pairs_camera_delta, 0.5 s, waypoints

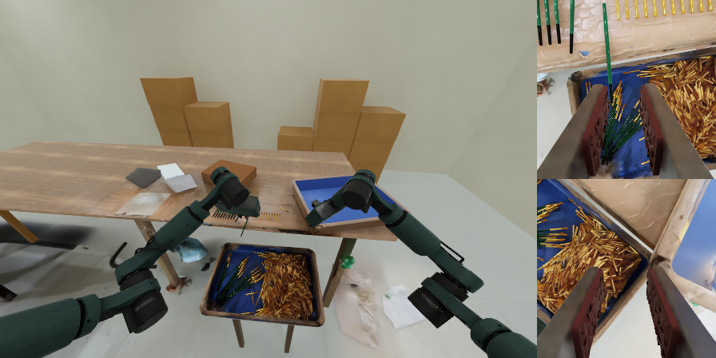R 176 161 660, -24 57 78, 82 -31 48, 23. L -97 145 686, 10 55 83, 97 13 -20, 17. Base. Camera 611, 0 -85 -53

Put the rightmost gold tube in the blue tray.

R: position x=+0 y=+0 z=+0 rotation rx=+0.0 ry=+0.0 rz=+0.0 grip=-1 | L: position x=+0 y=+0 z=+0 grip=-1 | base forward=+25 left=+0 turn_left=+0.7
